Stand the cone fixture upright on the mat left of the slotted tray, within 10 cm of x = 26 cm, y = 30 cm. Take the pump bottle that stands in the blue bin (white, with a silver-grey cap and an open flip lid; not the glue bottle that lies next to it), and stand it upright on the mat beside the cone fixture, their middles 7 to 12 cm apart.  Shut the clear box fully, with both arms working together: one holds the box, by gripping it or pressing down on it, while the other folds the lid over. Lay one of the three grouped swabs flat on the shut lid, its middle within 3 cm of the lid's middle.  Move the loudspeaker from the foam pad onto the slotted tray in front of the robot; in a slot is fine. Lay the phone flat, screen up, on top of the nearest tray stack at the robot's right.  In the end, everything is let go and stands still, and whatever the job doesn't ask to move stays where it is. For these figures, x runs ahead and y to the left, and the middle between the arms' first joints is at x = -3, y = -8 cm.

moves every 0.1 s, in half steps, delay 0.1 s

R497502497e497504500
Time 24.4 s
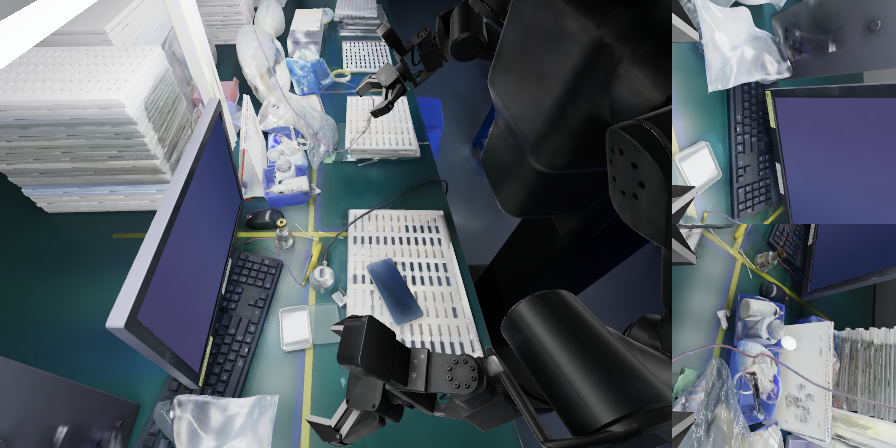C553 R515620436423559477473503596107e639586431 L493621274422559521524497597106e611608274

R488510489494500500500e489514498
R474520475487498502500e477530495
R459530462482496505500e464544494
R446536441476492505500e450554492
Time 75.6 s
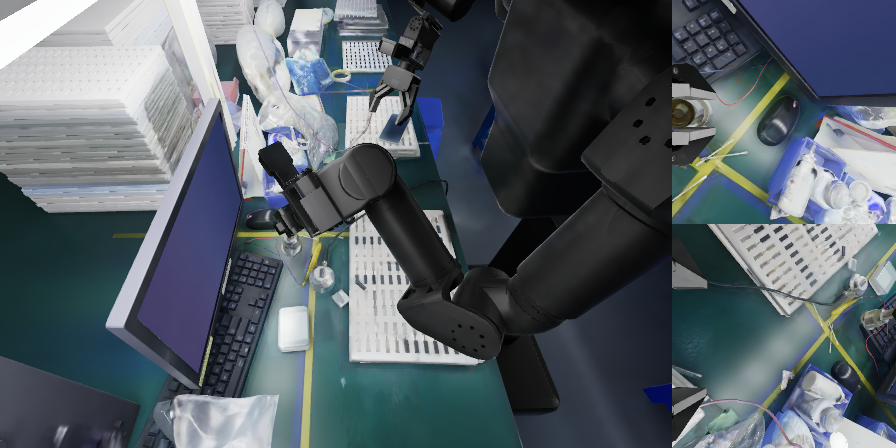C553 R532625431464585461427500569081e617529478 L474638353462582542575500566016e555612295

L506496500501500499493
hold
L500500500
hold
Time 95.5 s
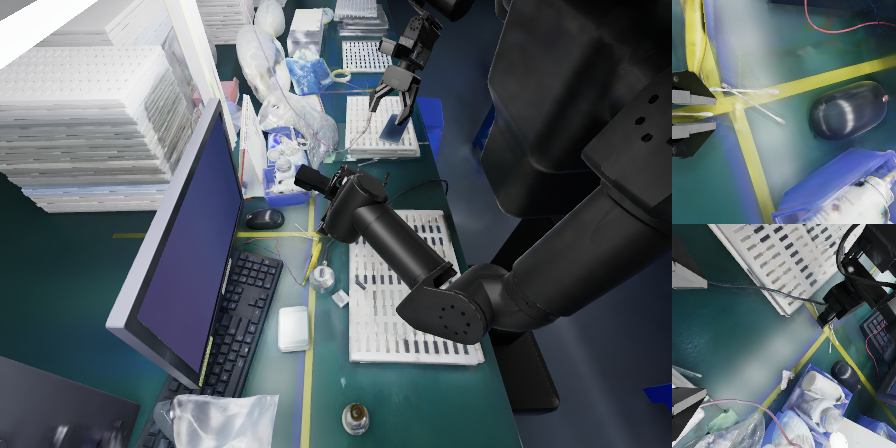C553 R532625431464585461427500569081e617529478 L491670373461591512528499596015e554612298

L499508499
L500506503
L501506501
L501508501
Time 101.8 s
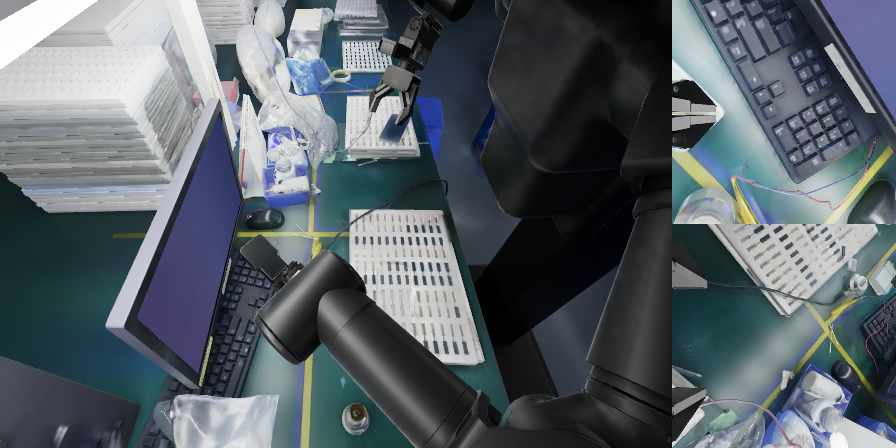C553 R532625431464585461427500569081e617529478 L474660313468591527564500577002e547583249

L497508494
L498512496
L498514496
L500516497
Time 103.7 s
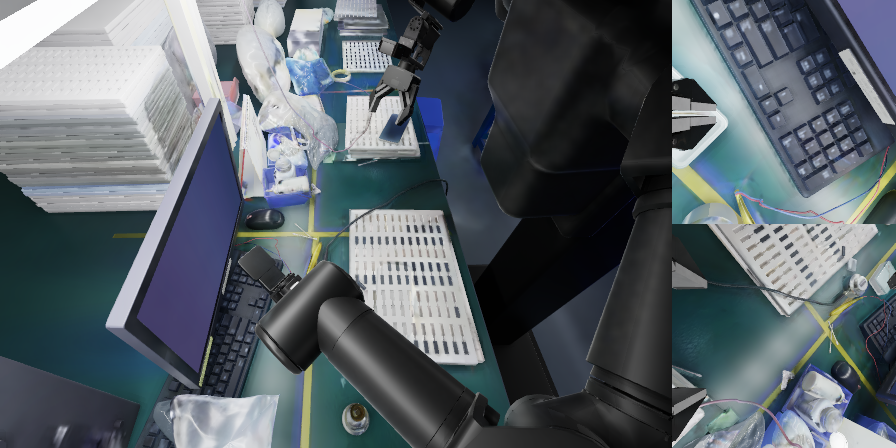C553 R532625431464585461427500569081e617529478 L473664311469591527564499576010e547583249

hold
hold
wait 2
L500476497
L503452494
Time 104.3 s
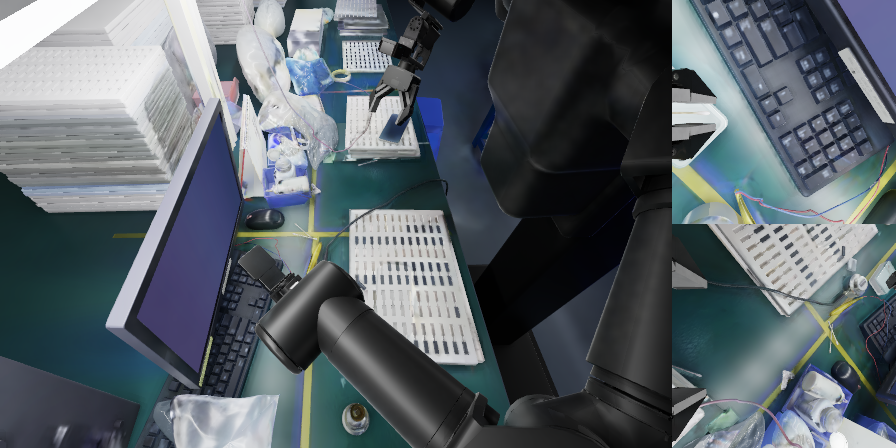C553 R532625431464585461427500569081e617529478 L473664311469591527564499576017e547583248

L511442480502502504500
L520446467503502506500
L538450448503502506500
L549448436506502505500
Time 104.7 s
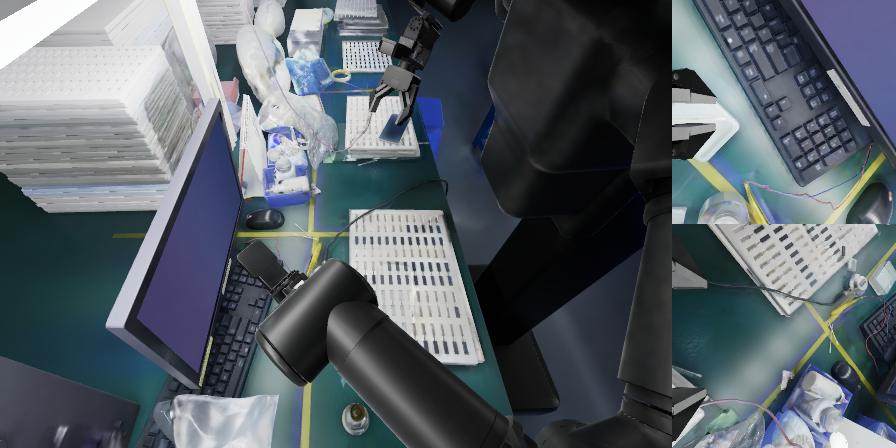C553 R532625431464585461427500569081e617529478 L476653306467590529565500576017e552576242

L555446426507502507500
L557446424506502508500
L560446424504502507500
L560446427506502505500
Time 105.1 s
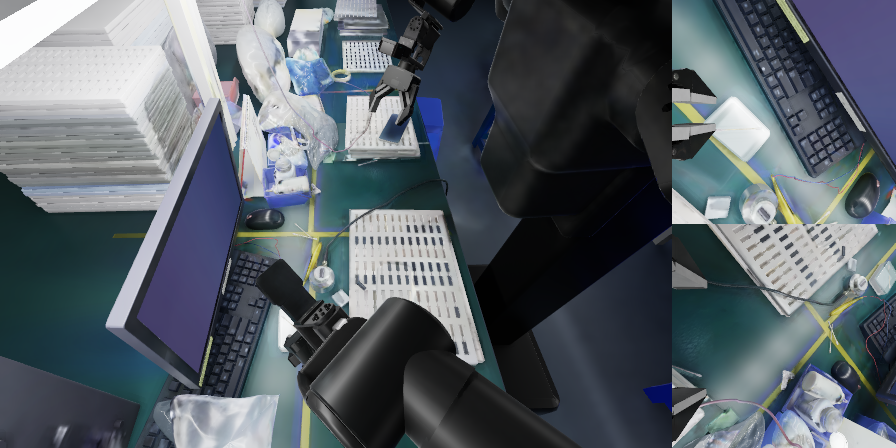C553 R532625431464585461427500569081e617529478 L486641292461586534566500575017e568560230

L558446426506504505500
L561450423504504504500
L561452423503502506500
L561450423504502504500e556374519
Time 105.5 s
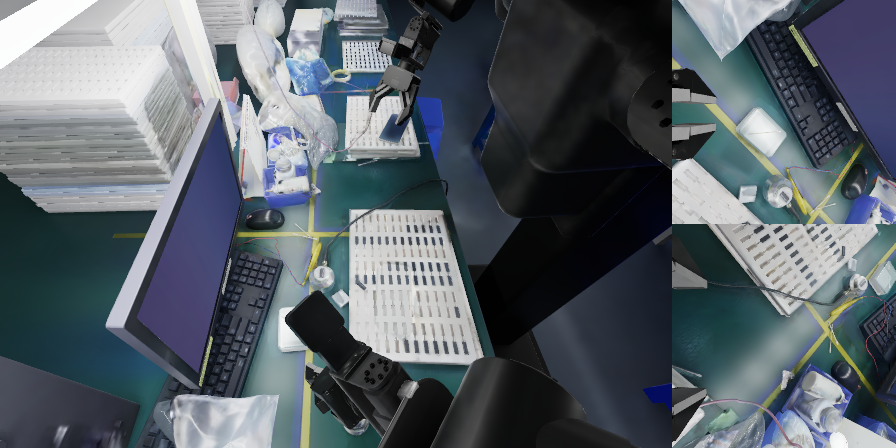C553 R532625431464585461427500569081e617529478 L496628277457582539567500574017e583537226

L562450424504502504500e551384528
L562452421504500504500
L557458424504500504500
L548460430502500504500
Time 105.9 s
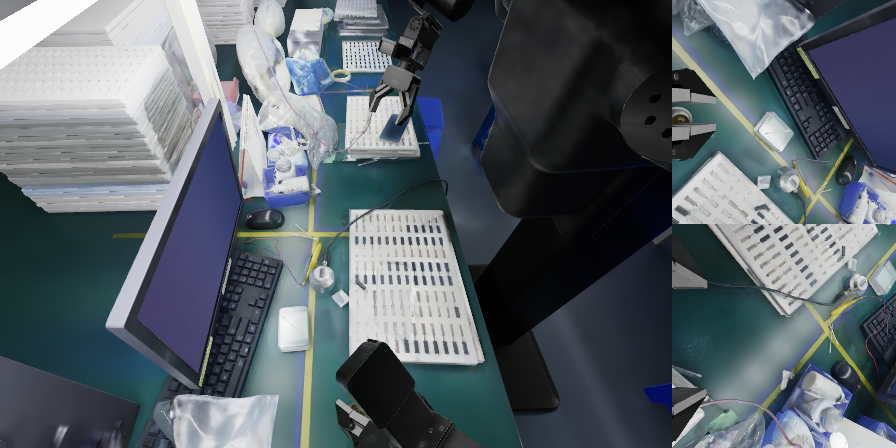C553 R532625431464585461427500569081e617529478 L507617263454577544569500572018e594516230

L527478459
L509496484
hold
hold
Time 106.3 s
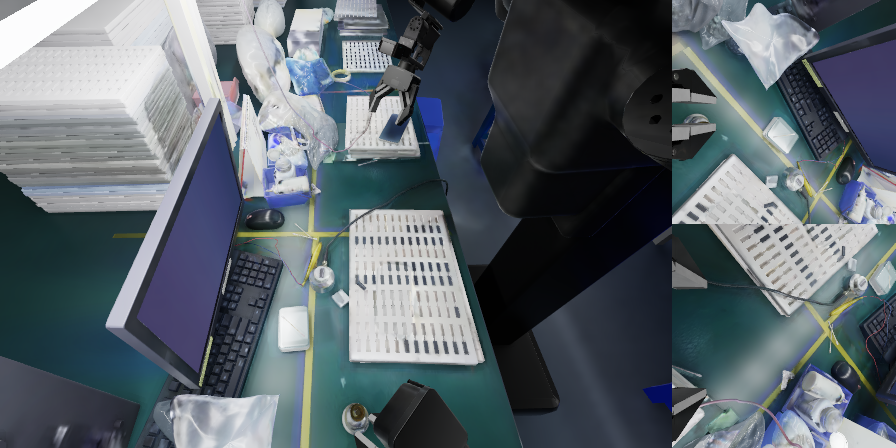C553 R532625431464585461427500569081e617529478 L511613256453577544569501573018e599511234

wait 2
R496502502e496500502
R485504505503500503500e485498508
R468504508506498508500e468498517
R454506509509498514500e453498522
R438510508510498515500e437502526
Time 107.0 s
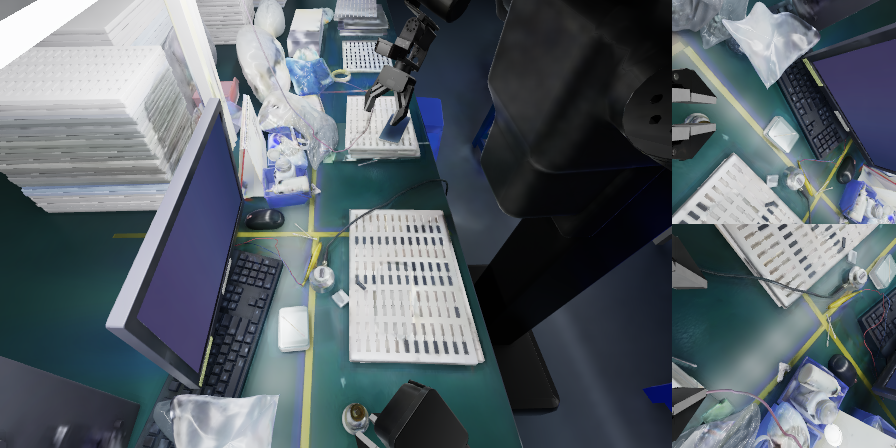C553 R527626432460584464427495568081e612529480 L512613256453577544569500573018e599511234

R424510500509498519500e422508531
R408508491508500524500e410516529
R402508477504502525500e402526526
R394506461500502530500e399540521
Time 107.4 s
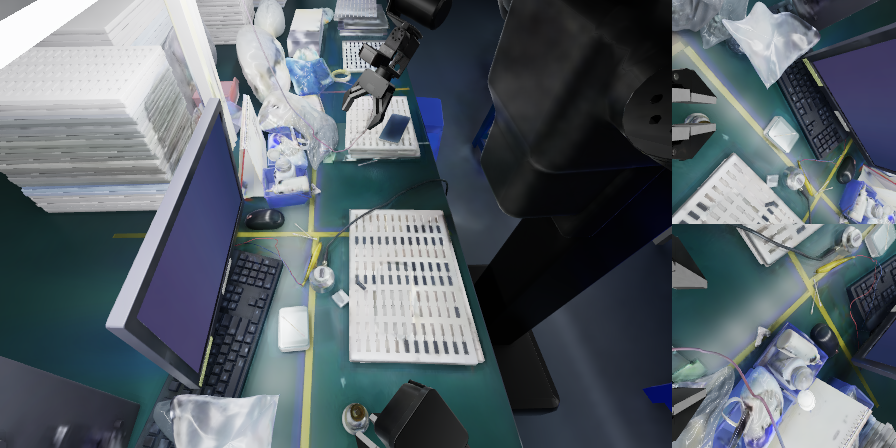C553 R510627432446579470430479568081e597531486 L512613256453577544569500573018e599511234

R391506450495506531500e397554514
R393504439488514530500e400568505
R397500432484520529500e406580495
R406500431480526528500e416592485
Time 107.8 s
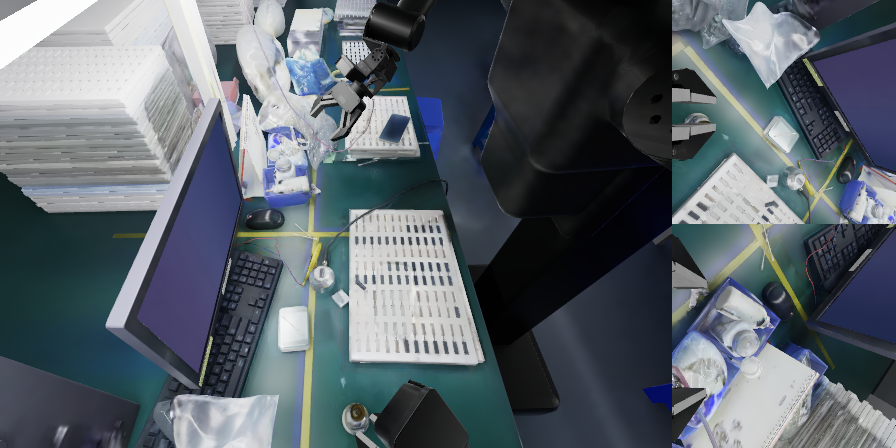C553 R487627422427562472443466575081e577543488 L512613256453577544569500573018e599511234

R414500437475532526500e430600476
R429508447472538521500e445608465
R446516461471544514500e462610459
R461522475472548510500e474606451
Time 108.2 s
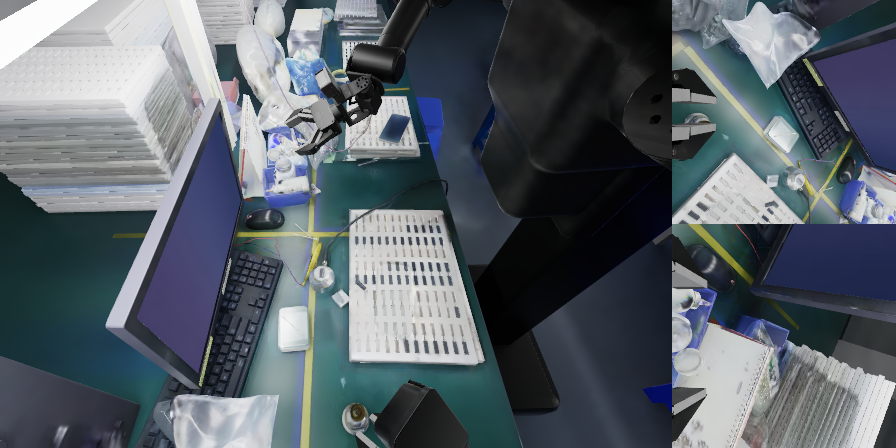C553 R469626411411543485471473592081e563563482 L512613256453577544569500573018e599511234

R476530488472550504500e487602447
R491540497474550498500e499594445
R504546507479550494500e508586445
R515548511478548491500e514574447
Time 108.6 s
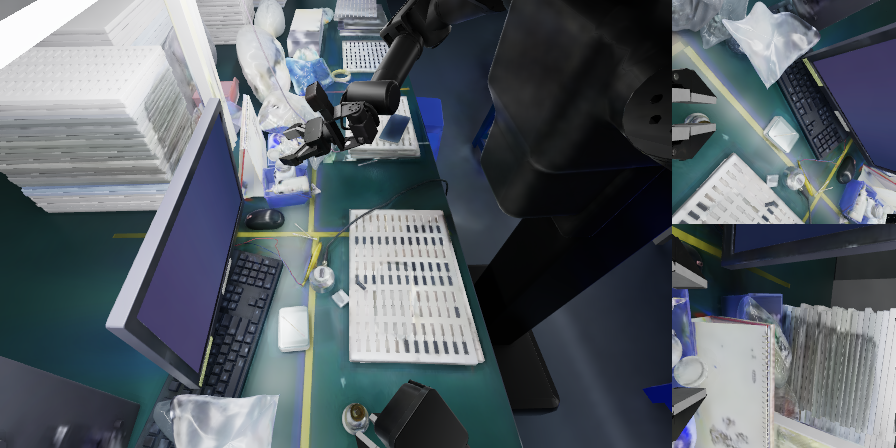C553 R465632410409540511507490599081e560582472 L512613256453577544569500573018e599511234

R520548513483542489500e517560453
R523542513487534491500e517546461
R522532509491526492500e513532471
R514522505494516495500e508520483
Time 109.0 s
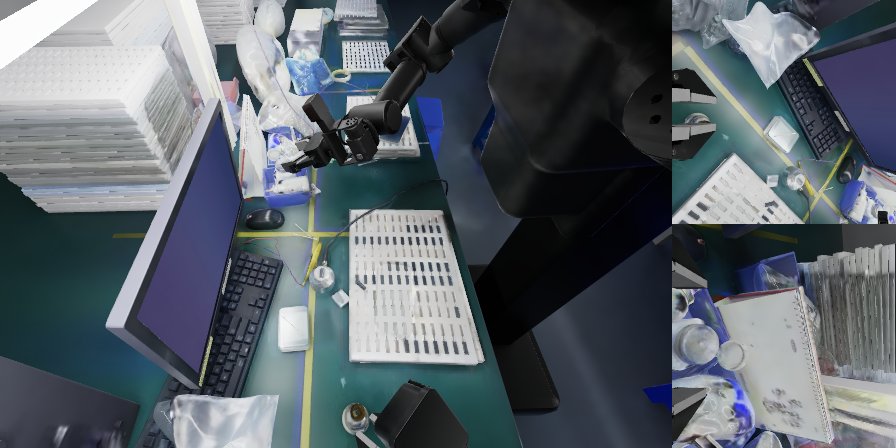C553 R469640412418548530534499594081e563594464 L512613256453577544569500573018e599511234

R504508501497506497500e504508493
hold
hold
hold
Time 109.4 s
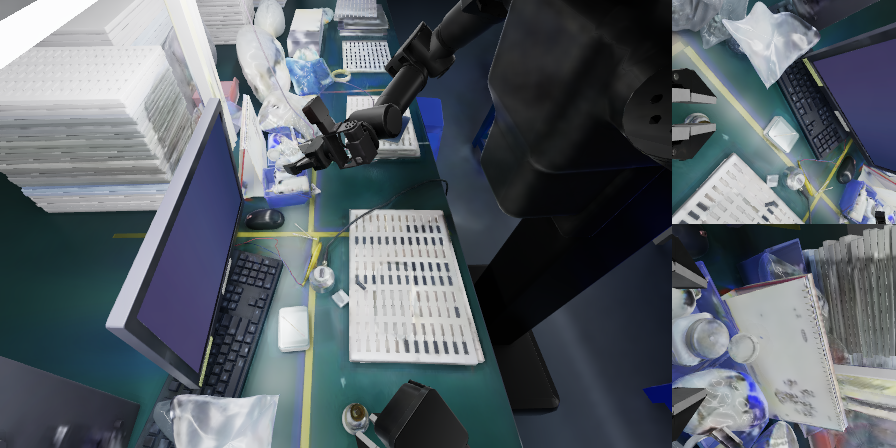C553 R470642413420550533538500592081e564596462 L512613256453577544569500573018e599511234

hold
R487510505500500500481
R476518511500500500481
R481512509500500500486
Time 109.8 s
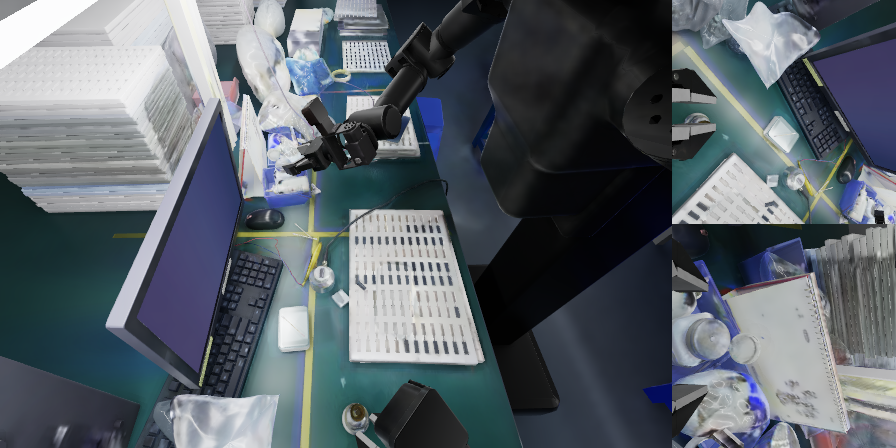C553 R469644413420550533538500592071e563596461 L512613256453577544569500573018e599511234

R482508508
R480510506
R481510509
R487504505e505508491
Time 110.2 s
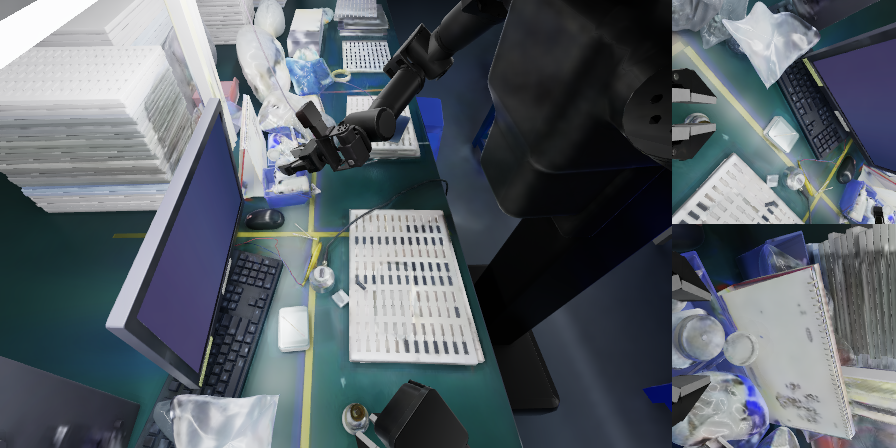C553 R465646415420550533538499592063e563597460 L512613256453577544569500573018e599511234

R489504503e508510491
R492508503
R490508505
R490506505
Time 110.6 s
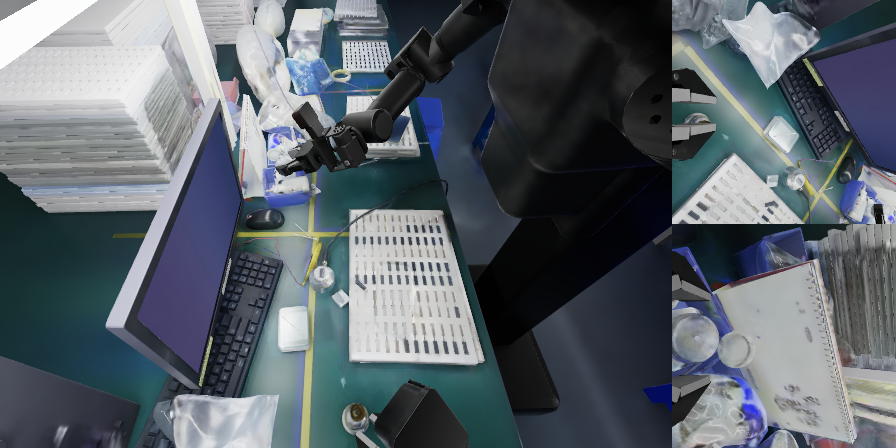C553 R463648416420550533538500592063e563598459 L512613256453577544569500573018e599511234

R489504503
R489504503
R490504502
R493500502
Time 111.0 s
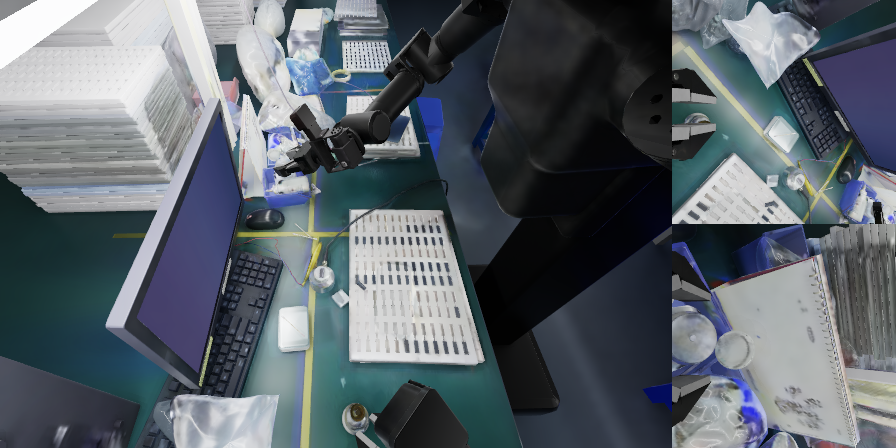C553 R462649416420550533538500592063e563598459 L512613256453577544569500573018e599511234

R496498502
hold
hold
hold
R497498500500500500460
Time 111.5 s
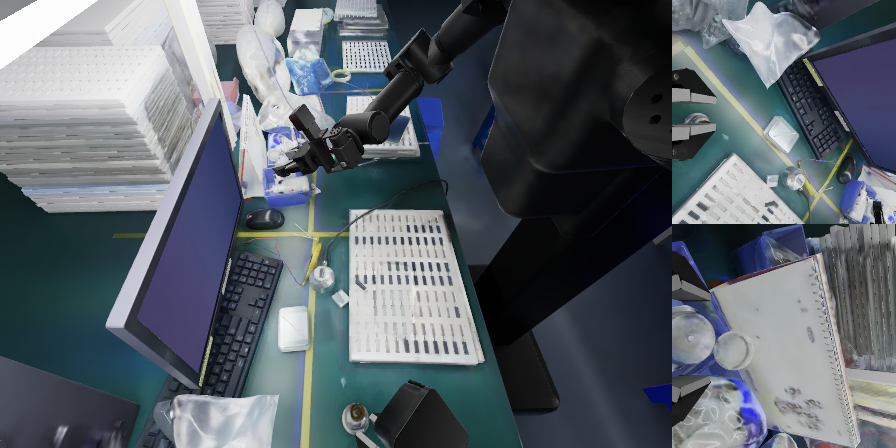C553 R462649416420550533538500592063e562598458 L512613256453577544569500573018e599511234

R499498501500500500460
R500500500500500500460
R500500500500500500460
R500500500500500500460
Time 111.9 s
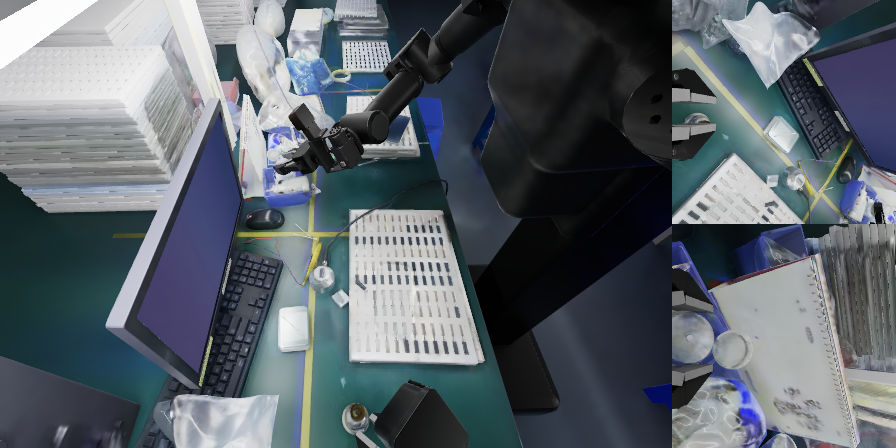C553 R461649416420550533538500592045e562598458 L512613256453577544569500573018e599511234

R500500500500500500460
R500470500
R500440500
R496410499
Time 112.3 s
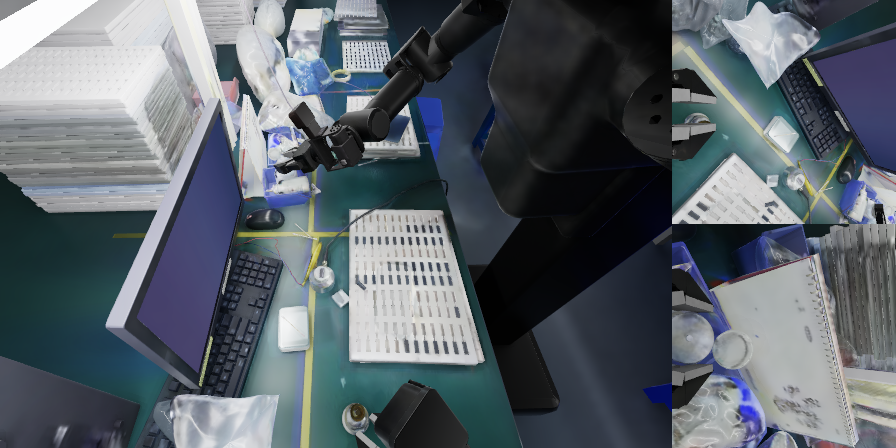C553 R462646417421551533538499592045e562597460 L512613256453577544569500573018e599511234

R496398499
R501404493499498504490
R507416490499494504490
R529428475500486503490
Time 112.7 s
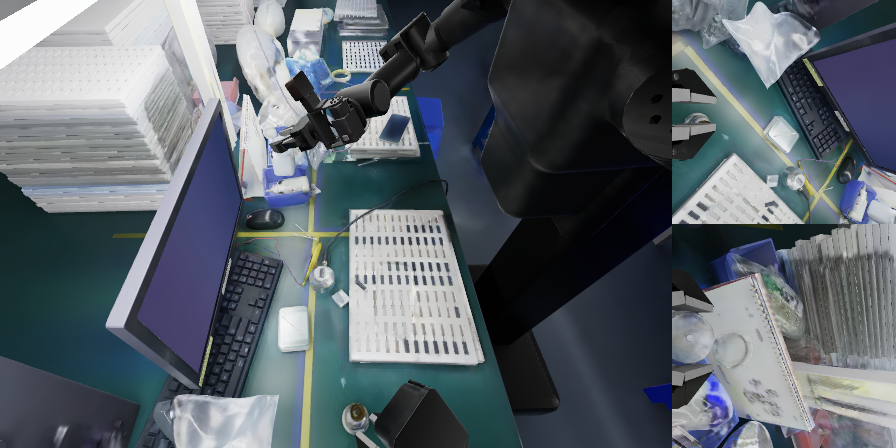C553 R463629416420551532537500593045e560592465 L512613256453577544569500573018e599511234

R544426464500482503490e515478525
R552432456500480500490e518482522
R554434457500480500490
R532460475499488501490
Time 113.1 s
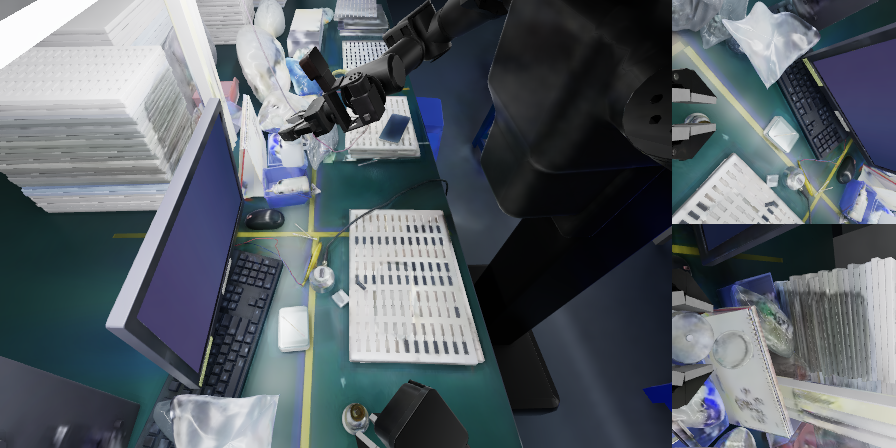C553 R471615409417551522525500597045e562587470 L512613256453577544569500573018e599511234

R510484493
hold
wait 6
R497506489500496500490e496504496
R486518457493488499490e485514484
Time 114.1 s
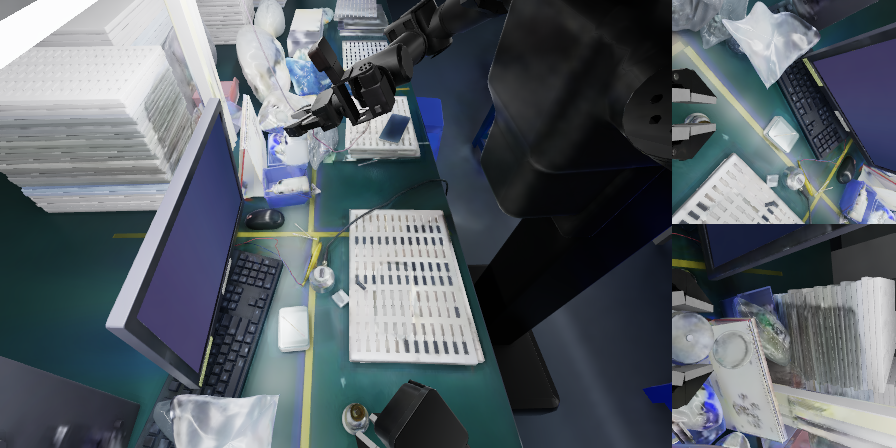C553 R474611406415550518521500598045e562586470 L512613256453577544569500573018e599511234

R474536408484478496490e466528463
R468546358480468495490e446536444
R470548309477454498490e428538425
R482540267477442501490e412532410
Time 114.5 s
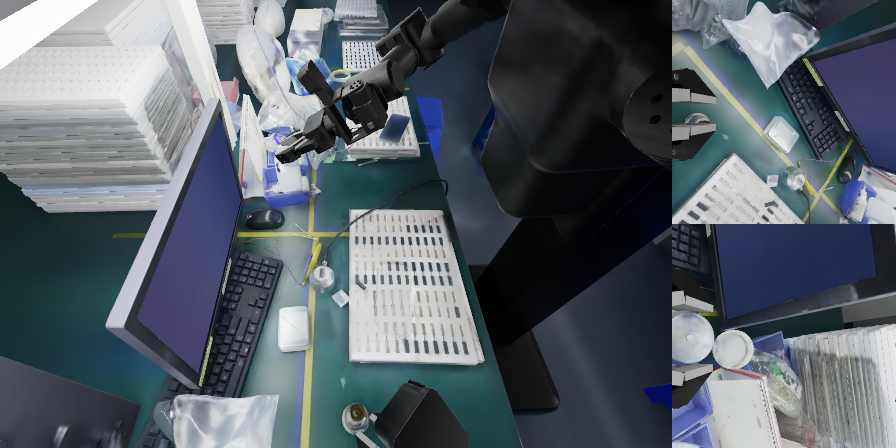C553 R469619384415553496503512599045e554591462 L512613256453577544569500573018e599511234

R502534240482434502490e401518395
R527522224486426506490e394500382
R554518231493422510490e394480376
R575520258502422513490e401462375
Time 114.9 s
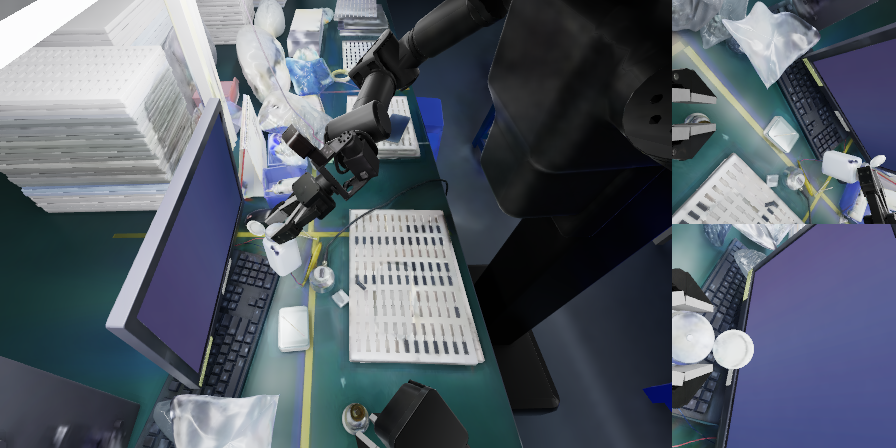C553 R472625331428548449455524586045e536593441 L512613256453577544569500573018e599511234

R586528296511424518490e412448380
R582534339516428521490e427438388
R569540384521438522490e444436402
R550540423521450522490e459440418
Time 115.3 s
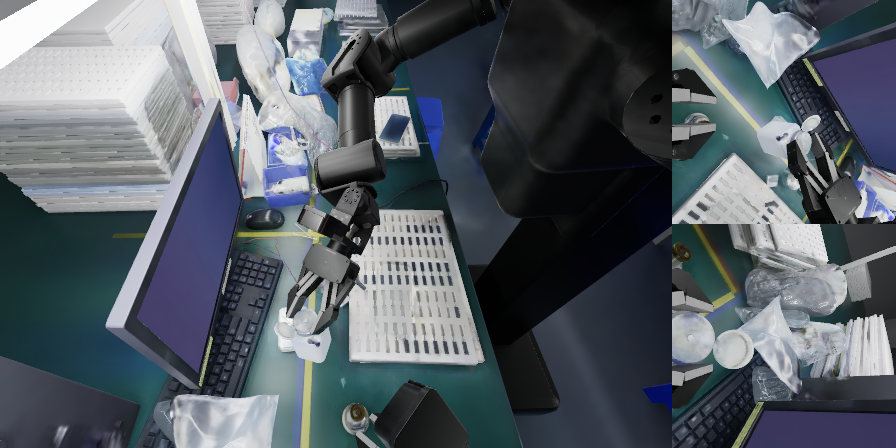C553 R489631291459546421415513552045e520585419 L512613256453577544569500573018e599511234

R532534454516464518490e474454440
R513522477510478512490e485470464
R501510493506492505490e494486486
hold
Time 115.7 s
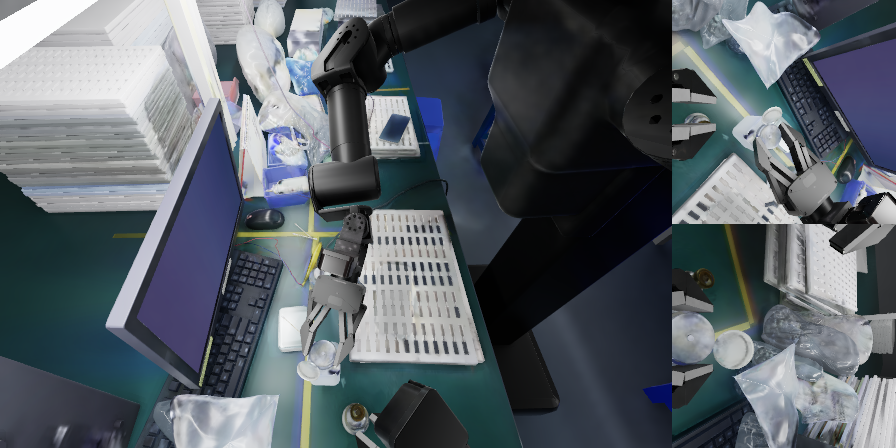C553 R495637282473550418405501532045e514576408 L512613256453577544569500573018e599511234

hold
hold
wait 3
R500516500
R500532500
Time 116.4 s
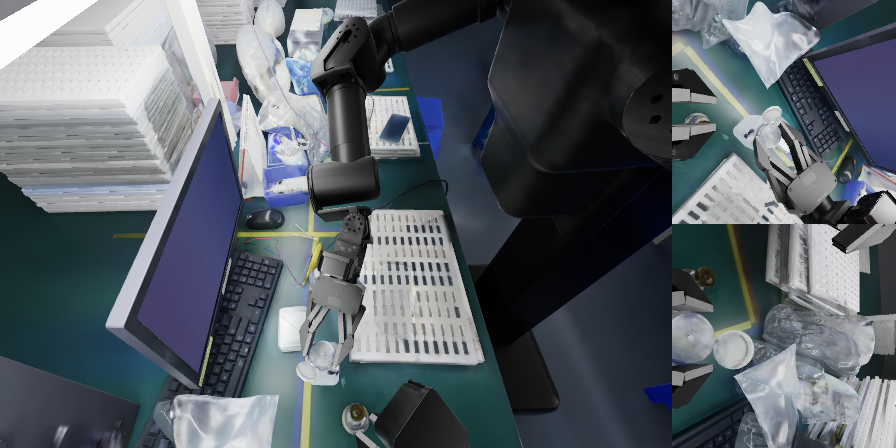C553 R495637282472550418405500532045e514577407 L512613256453577544569500573018e599511234

R504542501
R506536500e520532499
R506528500e518532501
R504514498
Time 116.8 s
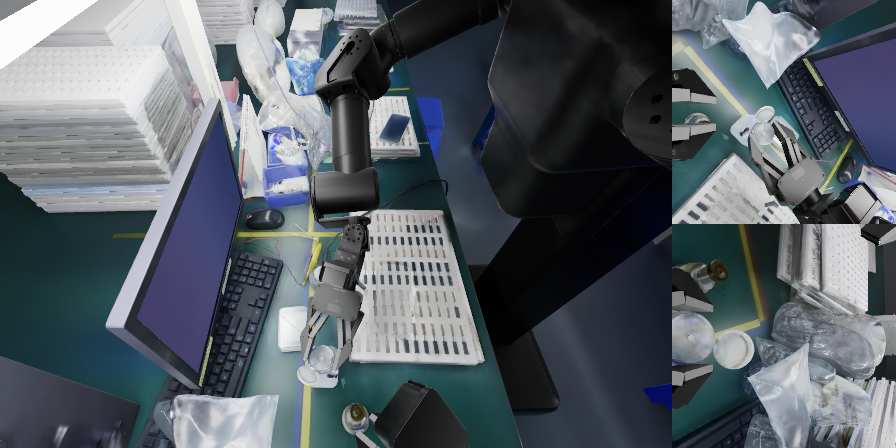C553 R495644282472551418405499531045e517580406 L512613256453577544569500573018e599511234

R500512500
R500512500
R501512499
R504512498
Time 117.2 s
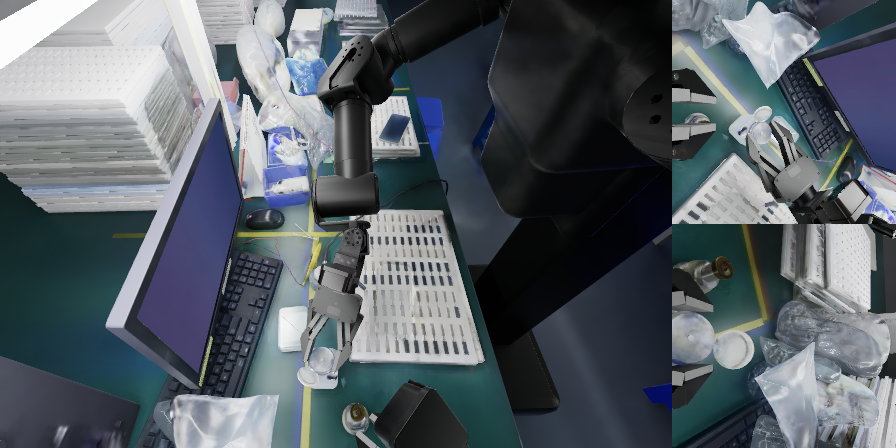C553 R495646282472551418405499532045e518583406 L512613256453577544569500573018e599511234

R504512498e516522504
R504512498e516524504
R503510500
R499506501
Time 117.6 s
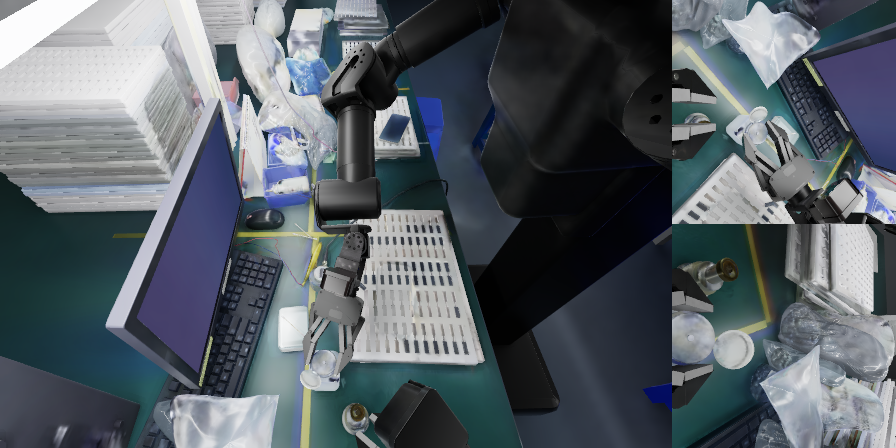C553 R495649282472551418405499532045e520586406 L512613256453577544569500573018e599511234

hold
hold
hold
hold
R501500501499500499527
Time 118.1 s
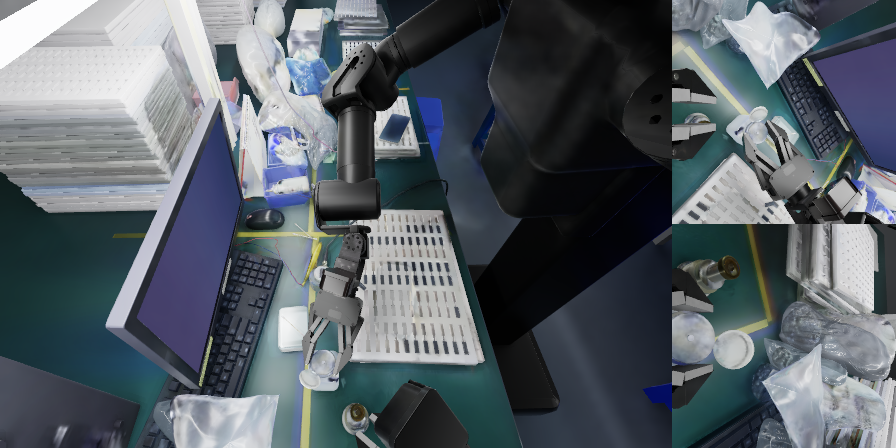C553 R495649282472551418405500532045e521586406 L512613256453577544569500573018e599511234

R501500501499500499527
R500500500500500500523
R503502500500500500507
hold
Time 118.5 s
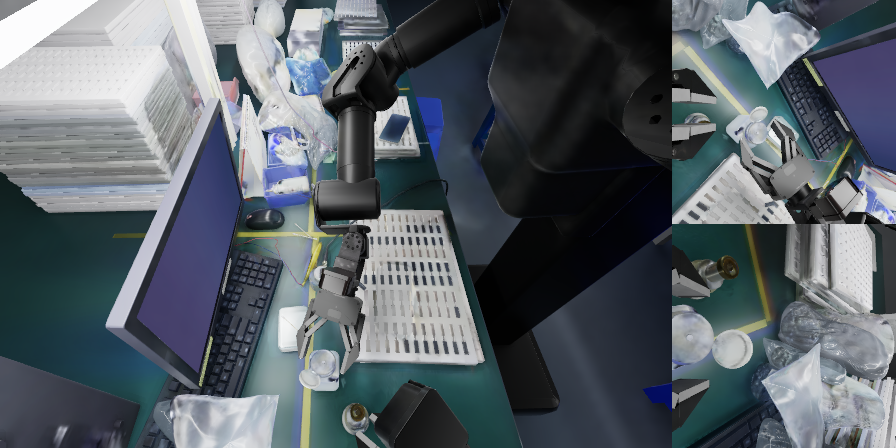C553 R495649282472550418405500532069e521586406 L512613256453577544569500573018e599511234

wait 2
R506486517
R511472535
R512460552
R516452559
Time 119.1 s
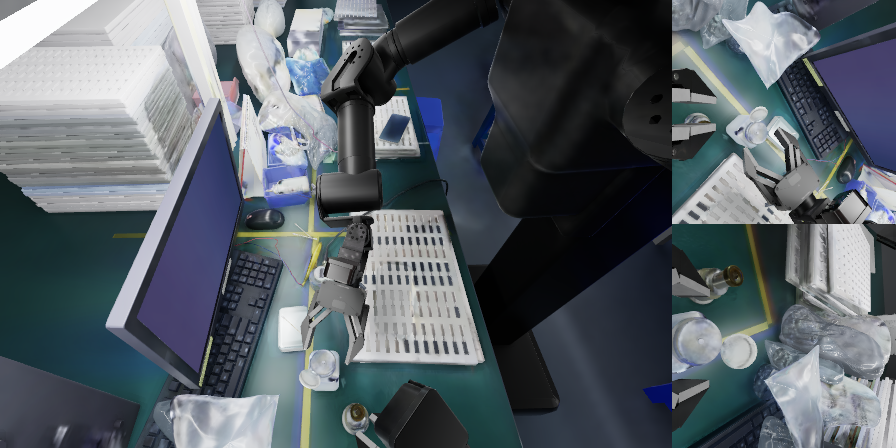C553 R497647285473550418405500532069e520586410 L512613256453577544569500573018e599511234

R519446564503504500500
R518442569507508498500
R521436569507508498500
R520434570507508498500e501474569
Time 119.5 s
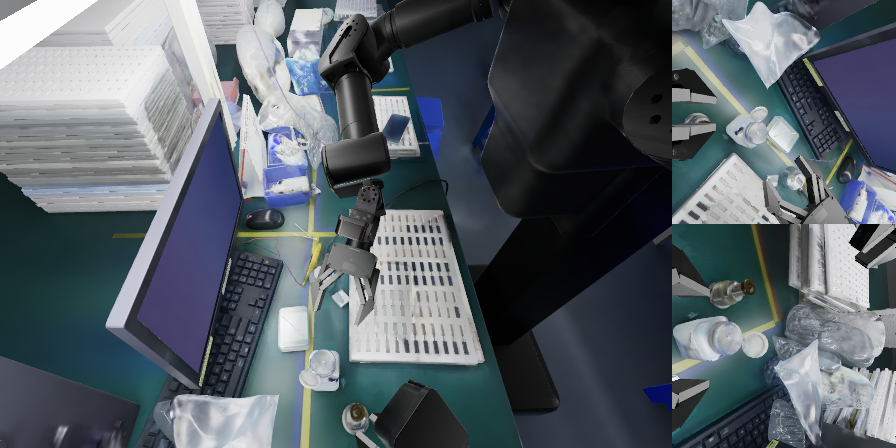C553 R501636300470554421407500536069e517580426 L512613256453577544569500573018e599511234

R519442564506508497500e505478562
R516448556504508498500
R508470532
R500488508
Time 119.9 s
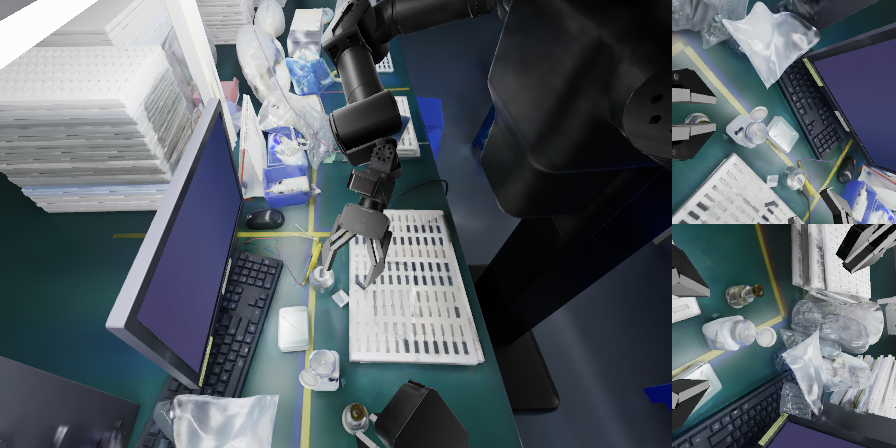C553 R505626313467557425409500541069e518575437 L512613256453577544569500573018e599511234

hold
hold
hold
hold
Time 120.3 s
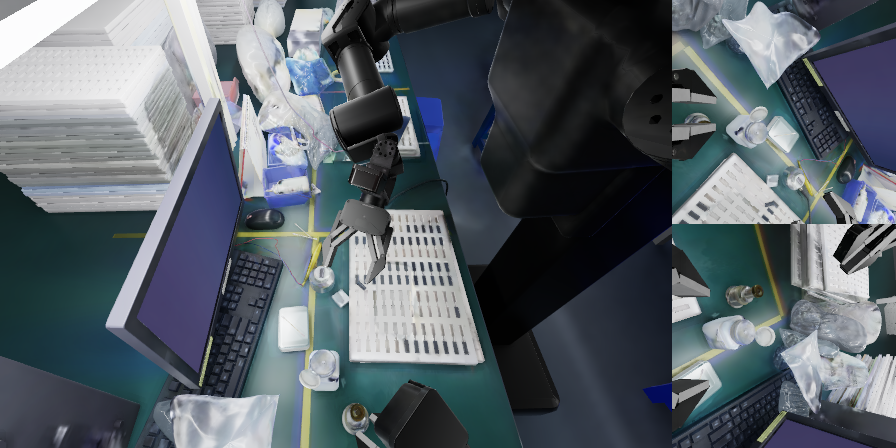C553 R506625313467557425409500541069e518574437 L512613256453577544569500573018e599511234

hold
hold
hold
hold
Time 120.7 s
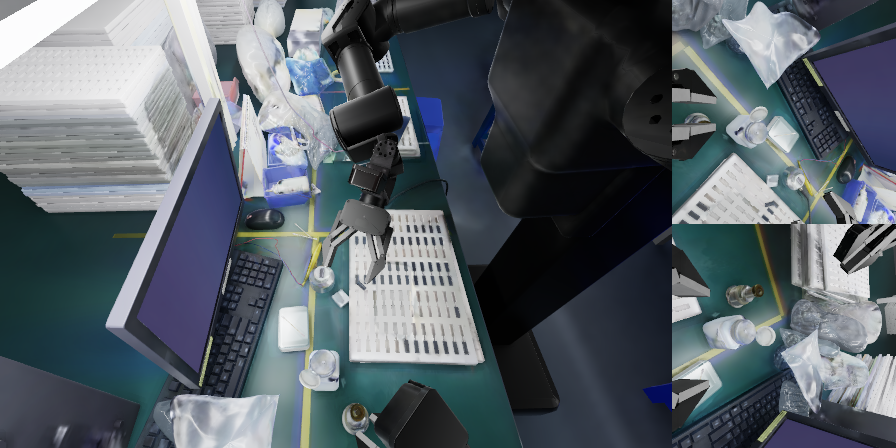C553 R505625313467557425409500541069e518574437 L512613256453577544569500573018e599511234

hold
hold
hold
hold
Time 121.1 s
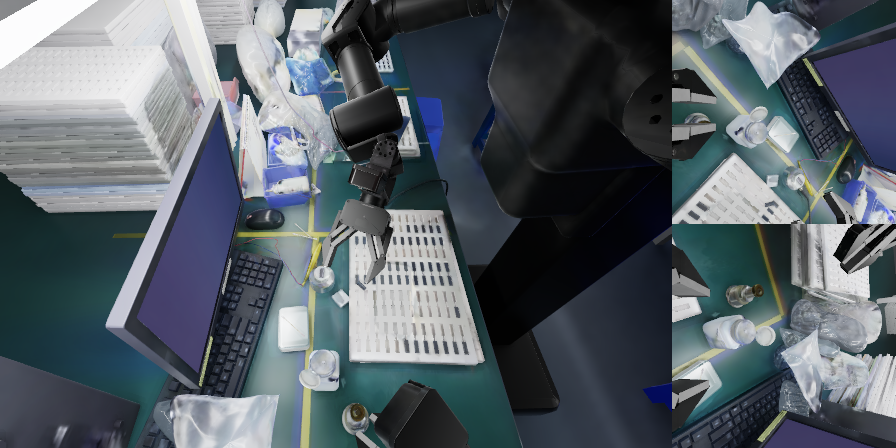C553 R505625313467557425409500541069e518574437 L512613256453577544569500573018e599511234

done
